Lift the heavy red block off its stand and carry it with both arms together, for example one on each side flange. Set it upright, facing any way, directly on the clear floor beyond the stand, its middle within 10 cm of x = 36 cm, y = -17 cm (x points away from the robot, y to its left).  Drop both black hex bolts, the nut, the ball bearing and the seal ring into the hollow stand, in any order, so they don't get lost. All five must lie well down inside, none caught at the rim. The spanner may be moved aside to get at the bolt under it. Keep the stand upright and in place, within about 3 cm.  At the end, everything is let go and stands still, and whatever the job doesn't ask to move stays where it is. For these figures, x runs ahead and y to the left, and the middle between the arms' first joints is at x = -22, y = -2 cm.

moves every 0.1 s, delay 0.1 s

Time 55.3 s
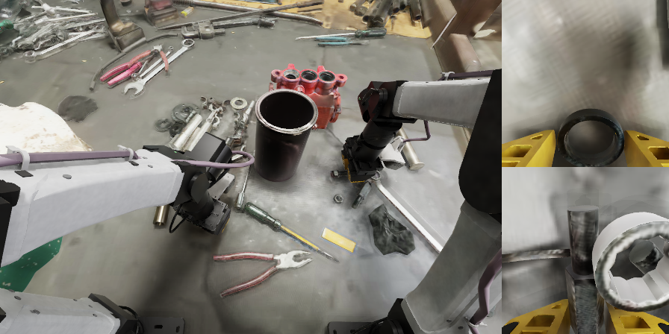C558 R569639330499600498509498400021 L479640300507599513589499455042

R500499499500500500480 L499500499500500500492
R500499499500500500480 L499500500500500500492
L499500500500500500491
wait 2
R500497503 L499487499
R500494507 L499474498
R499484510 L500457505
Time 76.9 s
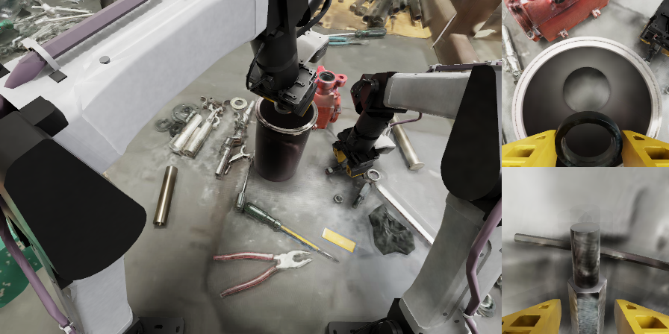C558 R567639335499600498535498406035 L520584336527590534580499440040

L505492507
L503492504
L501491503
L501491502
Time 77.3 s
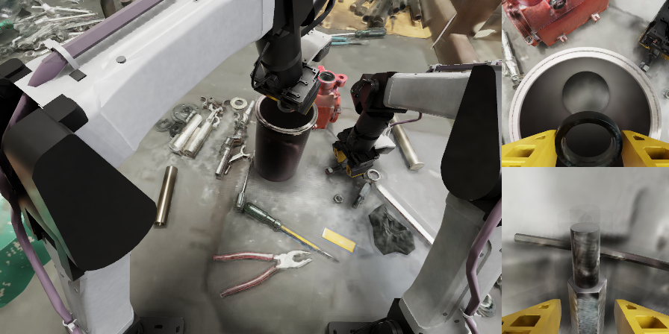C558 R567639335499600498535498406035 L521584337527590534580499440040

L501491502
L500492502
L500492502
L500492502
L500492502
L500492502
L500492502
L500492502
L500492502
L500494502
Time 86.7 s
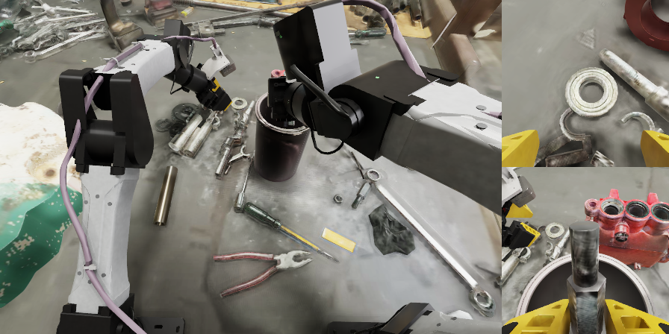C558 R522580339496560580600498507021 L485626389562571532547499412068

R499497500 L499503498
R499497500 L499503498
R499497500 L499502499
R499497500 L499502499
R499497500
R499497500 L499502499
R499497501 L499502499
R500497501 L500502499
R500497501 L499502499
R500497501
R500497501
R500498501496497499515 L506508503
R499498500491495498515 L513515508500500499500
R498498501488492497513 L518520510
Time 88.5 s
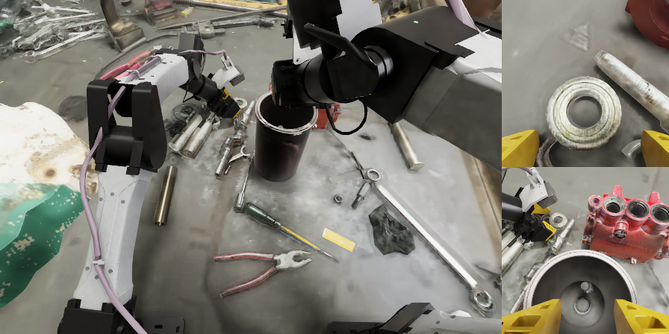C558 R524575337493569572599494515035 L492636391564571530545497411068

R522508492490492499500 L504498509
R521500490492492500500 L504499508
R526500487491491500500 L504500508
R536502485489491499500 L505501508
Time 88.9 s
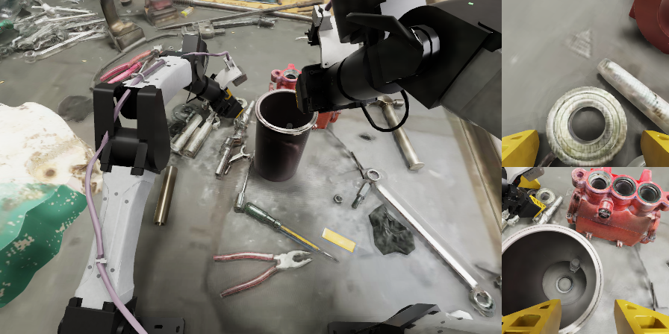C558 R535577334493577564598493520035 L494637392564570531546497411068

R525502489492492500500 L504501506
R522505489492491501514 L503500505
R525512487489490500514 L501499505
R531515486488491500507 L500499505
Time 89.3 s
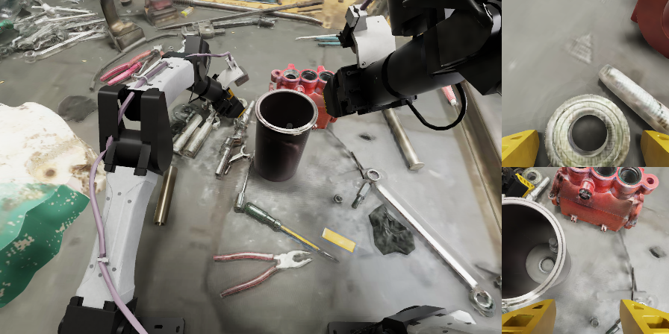C558 R546576330493582557597492524045 L495637393565570531546497411068

R529519487489490500500 L500498504
R527524487489489500500 L499498504
R526530485488489500500 L500498504
R524539484486489501500 L500498504
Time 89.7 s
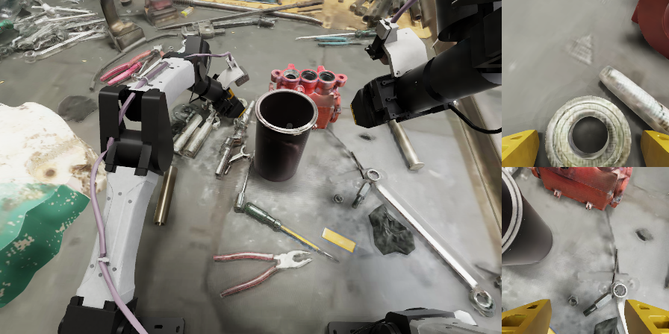C558 R559579327493586550595490530049 L495637393565569531546497411068

R521548482485489501500 L500498504
R520553482484490501500 L499498504
R513545486486491502500 L499498504
R514545488486492503500 L499498503
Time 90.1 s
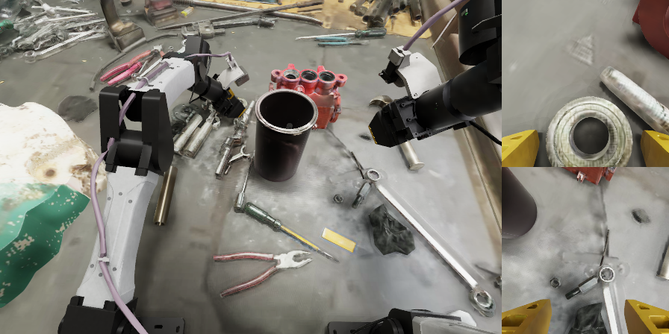C558 R568587323493590543592490537049 L495637393565569531546497411068

R516549487485492503500 L499498503
R521556485484492503500 L499498503
R514548487486493503500 L499498503
R514547486487493503500 L499498503
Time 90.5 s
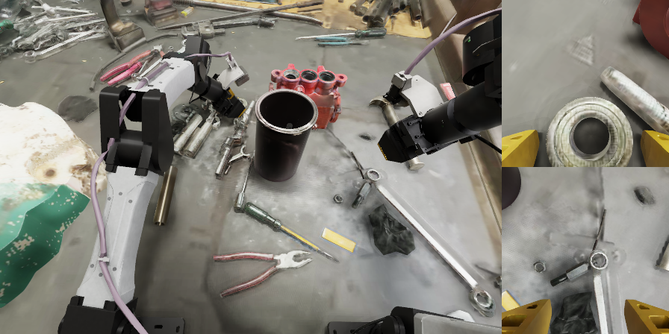C558 R575596321494594534590491542049 L495637394565569531546497411068

R516548485486493503500 L499498503
R521554482484493503500 L499498502
R514547484486494504500 L499498502
R512548484487494504500 L499498502
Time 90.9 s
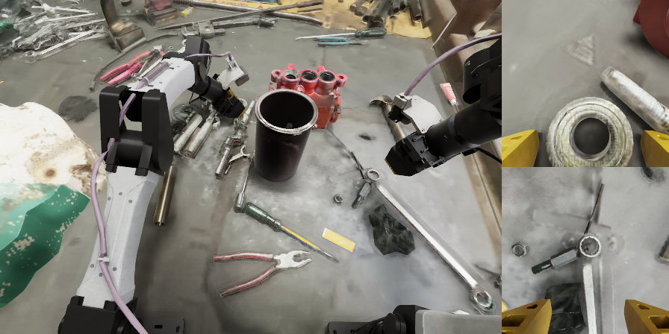C558 R582606319494596526587492548049 L495637394565569531546497411068

R513551485487494503500 L499498502
R513553483485495503500 L499498502
R506558484487497504500 L499498502
R501557487490498504500 L499498502
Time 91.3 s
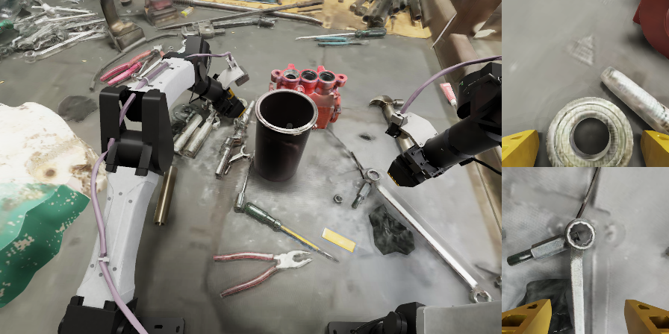C558 R587616318495598521585493553049 L495637394565569531546497411068

R497548486490499505500 L499498502
R495545484490500506500 L499498502
R494542487492501506500 L499498502
R493540486491501506500 L499498502
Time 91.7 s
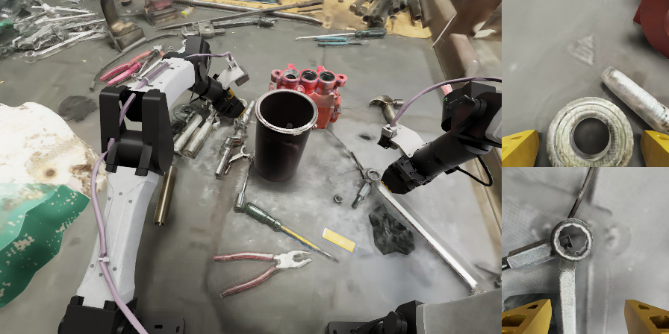C558 R588625320496598520584492554049 L495637394565569531546497411068

R491539481489501507500 L499498502
R490536480490501507500 L499498502
R490534480490501507500 L499498502
R490532480490501507500 L499498502
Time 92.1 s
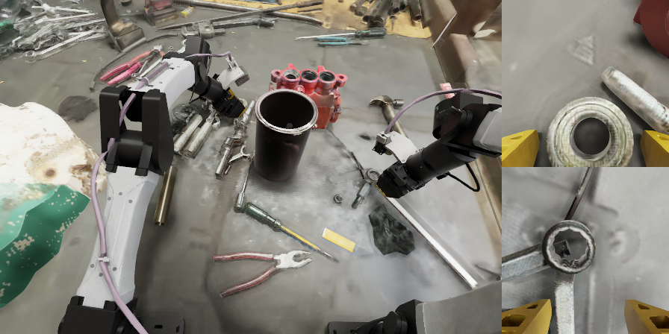C558 R588630319495598519584493555049 L495637394565569531546497411068

R490530481490501507500 L499498502
R491525483491501506500 L499498502
R492520486493501506500 L499498502
R494517488494502505500 L500498502
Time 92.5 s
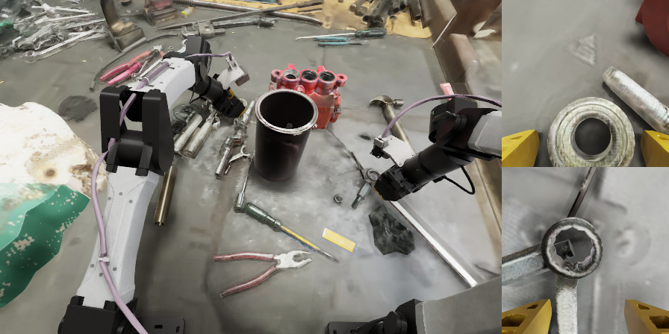C558 R588633319495598517584495555049 L495637394564570532547498412068

R494517488494502505500
R493518487494501505500
R493518487493501505500
R493518486493501506500
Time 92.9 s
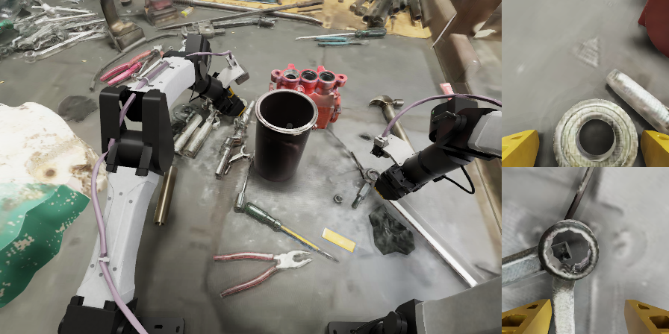C558 R588633319495598518584494555049 L495637394563570533547499412068

R493518486493502506500
R493518486493502506500
R493518486493501506500
R493518486493501506500
R492518486493501506500
R492518486493501506500
R492518486493501506500
R492518486493501506500
R492518486493501506500
R500500500500500500500
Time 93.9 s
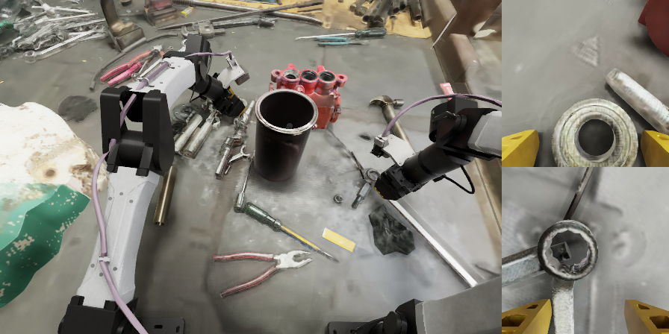C558 R588633319495598518584494555049 L495637394563570533547498412068

R500500500
hold
hold
hold
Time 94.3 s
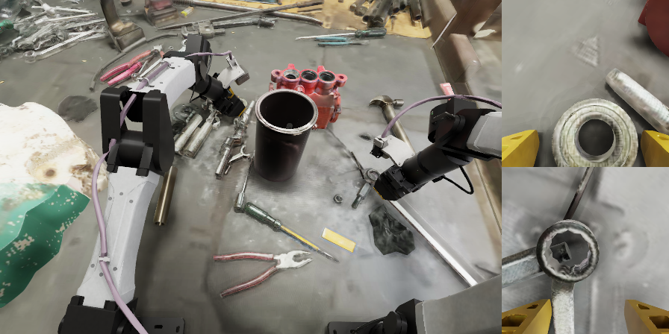C558 R588633320495598518584494555049 L495637394564570532547498412068

hold
hold
R500500500
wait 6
L499500500500500500460
L499500500500500500460
L499501501500500501460
L499501501500500501460
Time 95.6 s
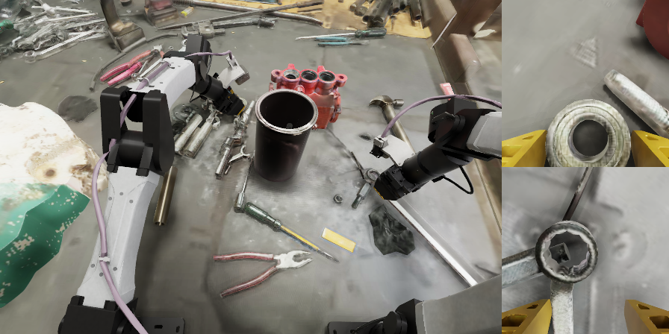C558 R588633320495598518584494555049 L495637394564570532547498412054

L499501501500500501460
hold
hold
R494508491496501503500 L494488498
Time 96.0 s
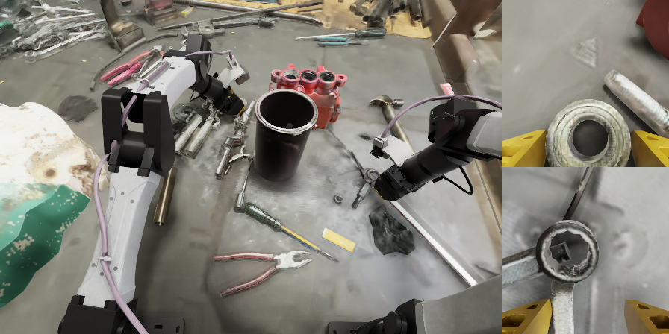C558 R588633320495598518584494555049 L495637394564570532547497412054

R488516482493502506500 L490476496
R487519480492502507500 L490462491
R488519482493502507500 L492448488
R490515488495502506500 L494446491505499500490
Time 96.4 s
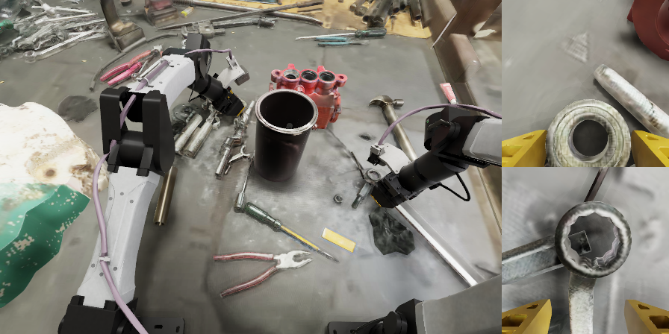C558 R586637315493599513584499555049 L495635390563572527546492412054

R492512492496502505500 L498437491507499500490
R494509496497502504500 L502432488508499500490
R495508498498502504500 L505429485507499500490
R495508498497502504500 L504441490507499499490
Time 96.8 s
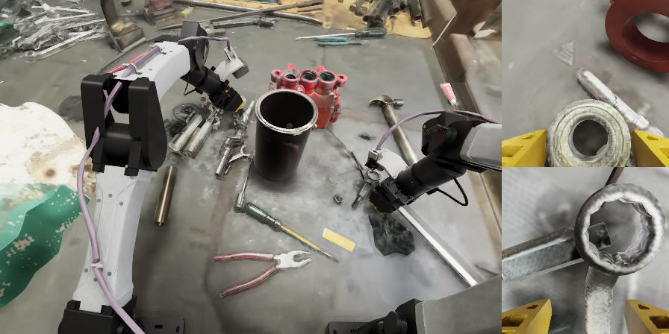C558 R585638313491599512584501554049 L494624387563572529547494412054

R497505500498502503500 L507443487506500499490
R498502503499501502500 L508446483504499500490
R499500505 L509442479503499500490
R499500505 L507446484505499500490
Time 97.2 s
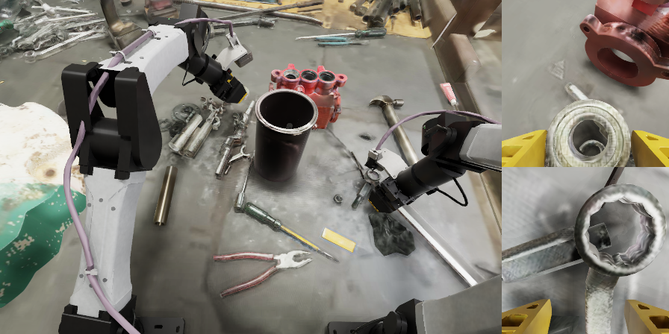C558 R585638313491599512584501554049 L497616383563572528547494412054

R500500505 L507442484506499499490
R500500505 L506442481505499500490
R500500505 L507440478504498500490
R499500505 L506447484506499500490
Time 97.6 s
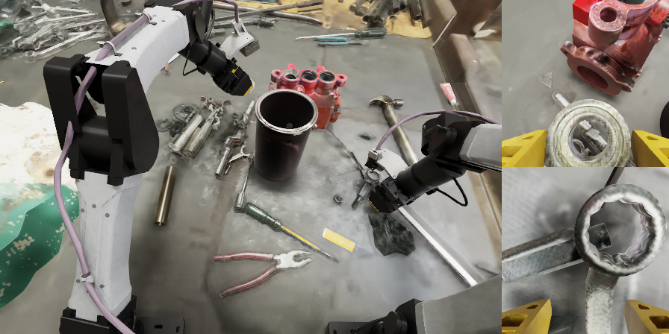C558 R585638313491599512584501554049 L501604377563573527546493412054

R499500505 L506442485507499499490
R499501505 L506439482507498499490
R499502503 L507432481508498499490
R499502503 L506435486509498499490
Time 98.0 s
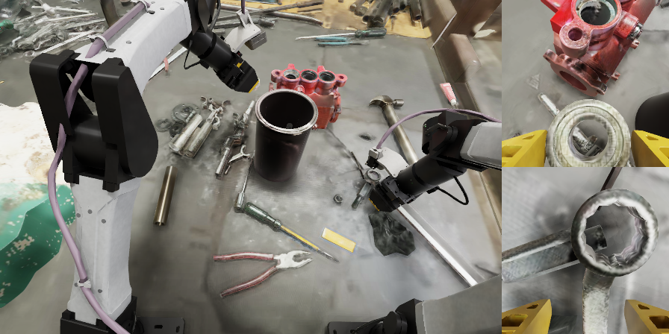C558 R585638314491599512584501554049 L503598372563574525546491412054

R499502503 L509436481510499498490
R499502503 L510441475509499499490
R499502503 L509447472507498499490
R499500505500501501500 L512460465506498499490
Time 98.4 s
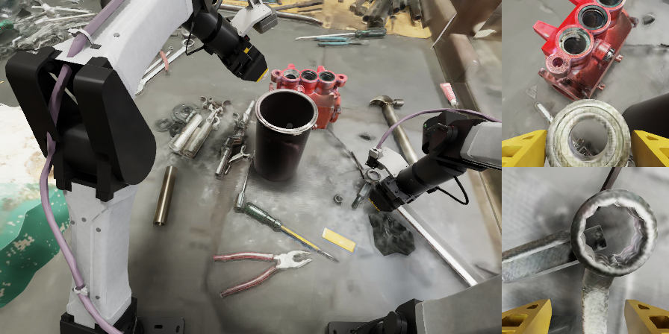C558 R585638314491599512584501554049 L508586367563572528546494411054

R500498506 L513473460504498500490
R501497507 L513481460503498500490
R501498505 L513485462504497500490
R500500504 L510487465504497500490
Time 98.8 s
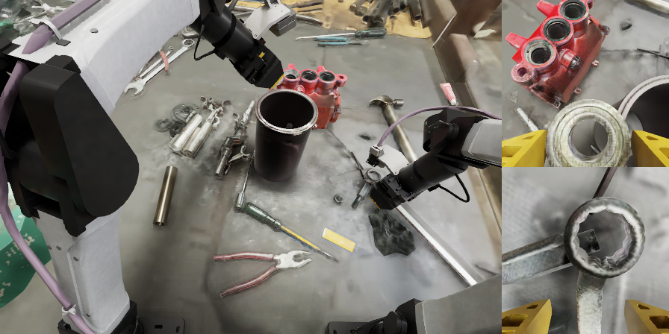C558 R586637315492599512584500554049 L515583356564572528545495411054

R499501501 L506488468504496500490
R499501502 L503487474504496499490
R499501502 L499486481504496499490
R499501502 L498486485504497500490
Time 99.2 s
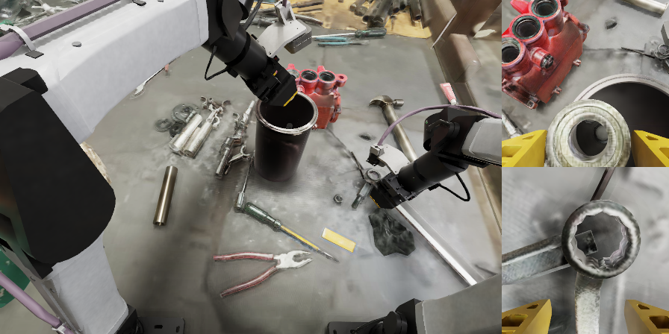C558 R586637315492599512584500554049 L519584347564572528545495411054

R499501502 L498486487505497500490
R499502502 L499485487505498499490
R499501502 L499484487505498499490
L498483488505498499490
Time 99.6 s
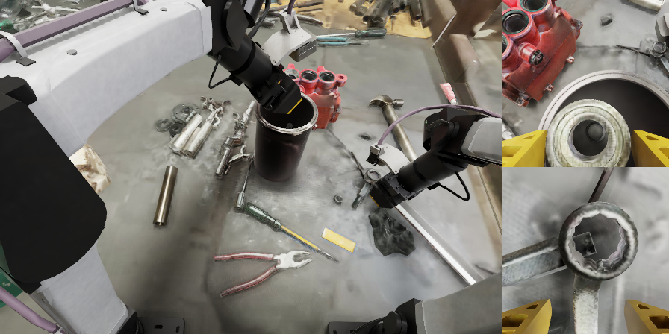C558 R586637315491599512584501554049 L521585343563573528546495411054

L498484488505498499490
L498484488506498499490
L497484490506498499490
L495484492505498499490
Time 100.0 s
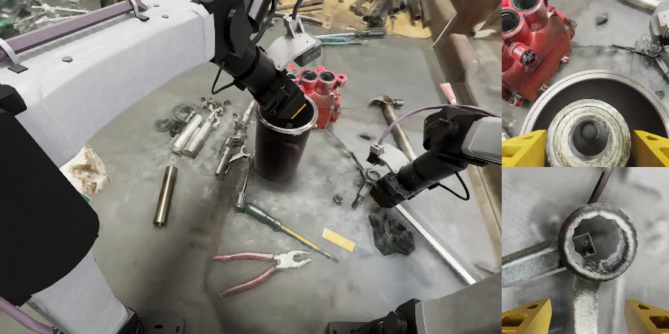C558 R586637315491599512585501553049 L522586341563573528545495411054

L494483495505497499490
L493483496505498499490
L493483496505498499490
L494483496505498498490
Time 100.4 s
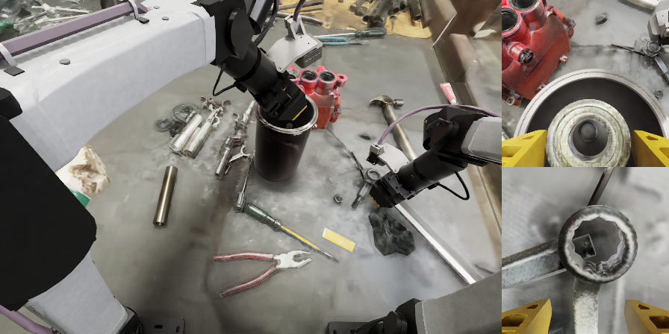C558 R586637316491599512585502553049 L523586340562573528546495411054

L494483496506498498490
L494483496505498499490
L493482495505498499490
L494482496505499499490
L494482496505499499490
L494482496505499499490
L494482496505499499490
L494482496505499499490
